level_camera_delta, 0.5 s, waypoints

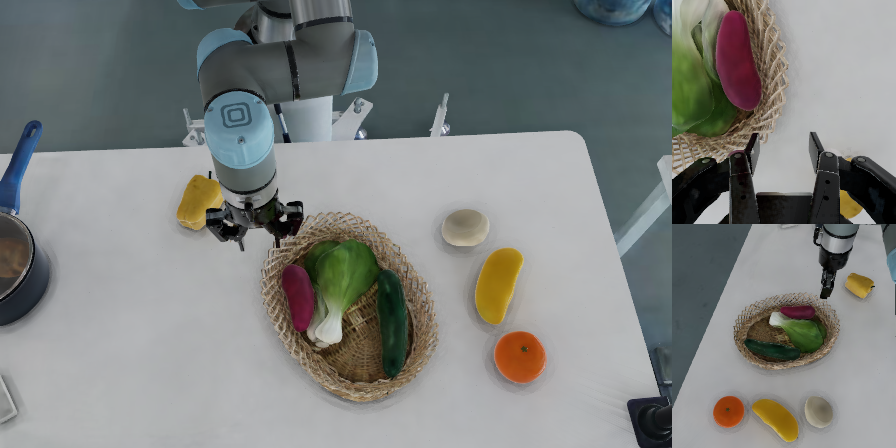R -99 896 448, 0 100 0, -100 0 -9, 51. Camera 995, 2 88 47, 100 -2 0

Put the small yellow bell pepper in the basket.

R386511614500556500537
